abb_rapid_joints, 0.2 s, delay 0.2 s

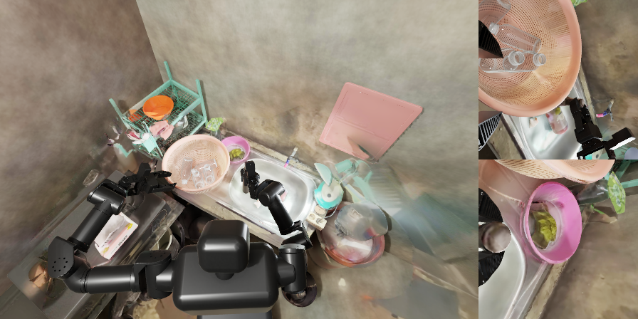R joints -26 -17 21 -110 -53 64 -40, 586 -106 817, 81 13 -58, 17 -99 1, 32. L joints -43 93 -40 -116 68 26 -41, 456 275 971, 41 -71 -57, -87 -49 0, 59. Camera -119 -47 2046, 54 -1 -84, -3 -100 -1
T_ROB_R: MoveAbsJ [-26.0,-17.0,21.3,-110.2,-53.4,63.9,-39.8], vmax, fine, tool0;
T_ROB_R: g_MoveTo 31.5;
T_ROB_L: MoveAbsJ [-43.1,92.9,-39.5,-115.8,68.4,25.6,-41.0], vmax, fine, tool0;
T_ROB_L: g_MoveTo 59.2;

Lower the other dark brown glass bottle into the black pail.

T_ROB_R: MoveAbsJ [-23.9,-21.1,13.9,-120.9,-62.1,70.6,-40.7], vmax, fine, tool0;
T_ROB_R: g_MoveTo 25.4;
T_ROB_L: g_MoveTo 59.4;
